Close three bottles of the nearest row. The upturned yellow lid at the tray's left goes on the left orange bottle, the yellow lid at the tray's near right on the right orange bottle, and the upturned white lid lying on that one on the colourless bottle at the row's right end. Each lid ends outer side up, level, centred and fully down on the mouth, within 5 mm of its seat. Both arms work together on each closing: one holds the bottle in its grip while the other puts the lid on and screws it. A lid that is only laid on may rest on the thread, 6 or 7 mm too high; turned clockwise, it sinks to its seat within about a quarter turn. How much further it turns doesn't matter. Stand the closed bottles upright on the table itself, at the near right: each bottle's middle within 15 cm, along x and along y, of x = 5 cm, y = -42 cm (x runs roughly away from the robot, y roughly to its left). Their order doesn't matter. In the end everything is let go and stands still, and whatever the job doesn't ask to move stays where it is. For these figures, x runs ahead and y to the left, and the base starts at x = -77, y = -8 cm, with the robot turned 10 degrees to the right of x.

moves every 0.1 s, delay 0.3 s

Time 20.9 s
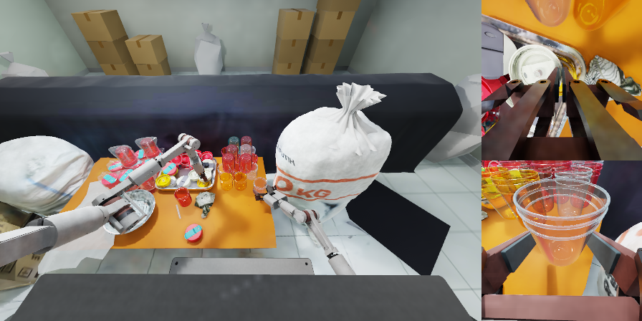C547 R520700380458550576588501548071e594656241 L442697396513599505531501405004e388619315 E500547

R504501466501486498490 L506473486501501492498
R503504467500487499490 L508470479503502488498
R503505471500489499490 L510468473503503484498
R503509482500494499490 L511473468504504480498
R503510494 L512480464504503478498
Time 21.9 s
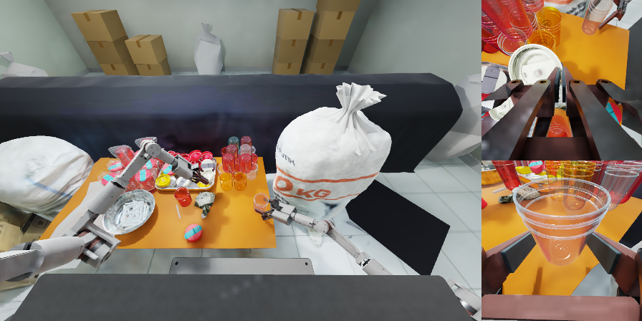C547 R517701357435550557566500575073e624649241 L452672372558581508522494403004e367635292 E500547

R519492485 L513489459504504478498
R523489481499500501500 L513493457503503479498
R525487480498500501500 L514494457502503479498
R520478484490499506500 L515495456502503479498
R514468489482498512500 L515495457503503480498
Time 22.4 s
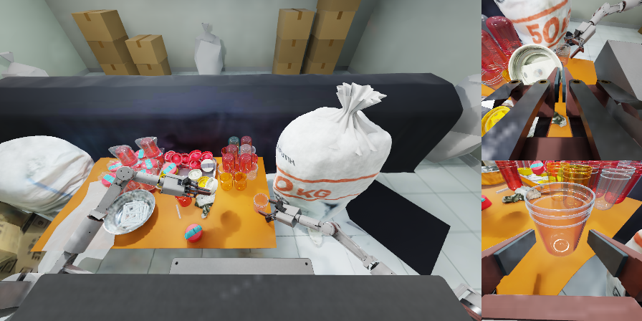C547 R522699353434550557566500575077e628647239 L458663350587549507511494401004e363646265 E500547

R511457492477498516500 L516496456503503480498
R510449493473498520500 L516494458502503479498
R492458491471497520500 L517496459502503480498
R475466489470497521500 L518496461502503481498
R462471489471497521500 L525498475501502488498
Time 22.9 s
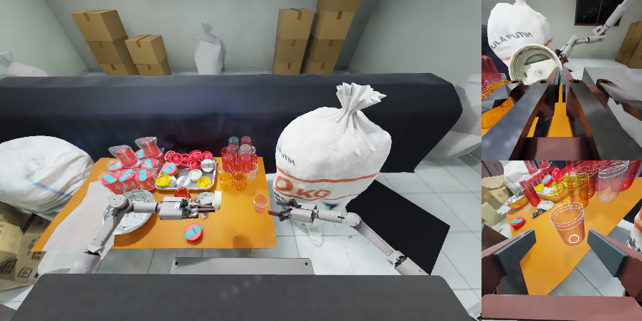C547 R530679343419547535556545570077e638642240 L468657325600506502502498400004e372653239 E500547

R454475487471497521500 L531500490500501495498
R453477487471497521500 L531499496
R451476486471497521500 L530500499
R458481489475497518500 L516500500e515502500
R463484489479497516500 L504500500
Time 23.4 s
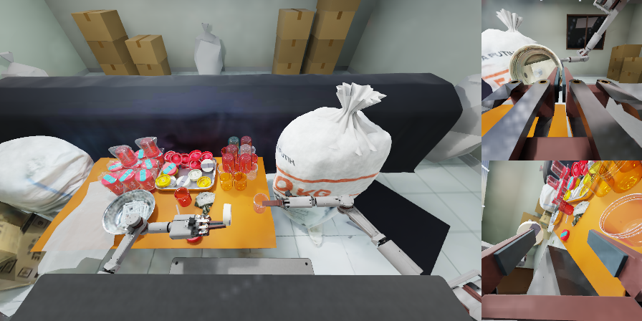C547 R511663337403522509524592531077e628646250 L481656312599486498498500400004e384656229 E500547

R466491494487499509500 L500500501
R466496497495500504500
R469498498
R471499499
R484500499
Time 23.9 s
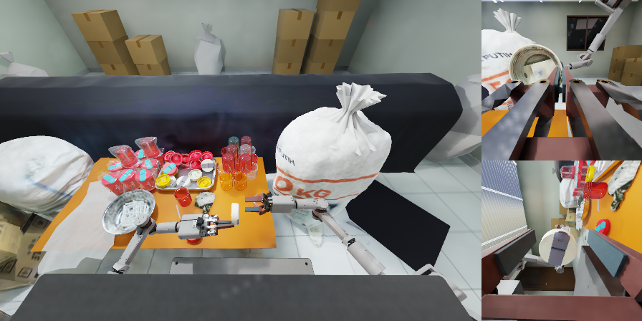C547 R493656333400500502500600501077e612652253 L485655313599486498498500400004e388656229 E500547

R496500499
hold
hold
R502498496
R504496492
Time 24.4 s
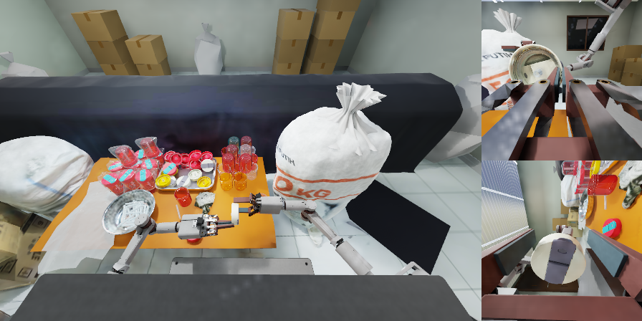C547 R483656332400499501499600500077e606653253 L485655313599486498498500400004e388656229 E500547

R503499491
R501500493
R500501493
R500501493
R500501496500500500495
R500501499500500500495
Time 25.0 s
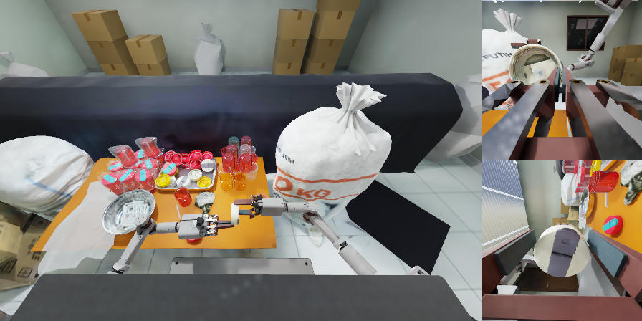C547 R484655328400499501499600500077e607653251 L485655313599486498498500400004e388656229 E500547

R500500500500500500495
R500500500500500500505
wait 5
L500500500500500500515
L500500500500500500515
L500501500500500500512
hold
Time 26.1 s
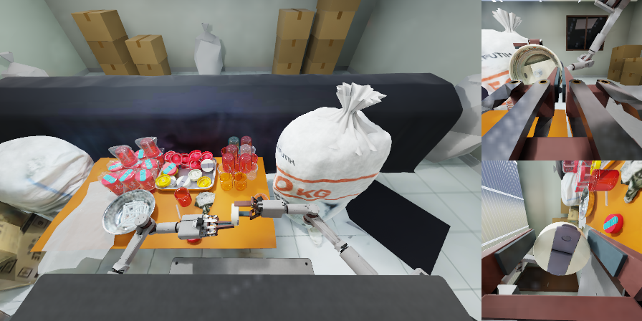C547 R484655327400499502499600500076e607653250 L485655312599486498498500400004e388656229 E500547

hold
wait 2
L488500500
L476500500
L484513511499496505540
L496525522499492509540
